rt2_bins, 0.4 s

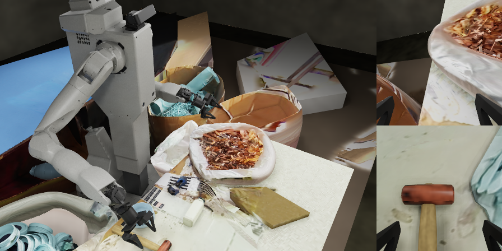R 440 -687 92, 65 -10 -76, -16 -99 -1, 89. L 453 252 120, 93 1 -36, -10 -95 -30, 89. Camera 886 -1454 1222, -28 78 -56, 94 34 0

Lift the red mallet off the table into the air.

0 126 141 84 129 129 127 84 128 128 128 128 128 128 3
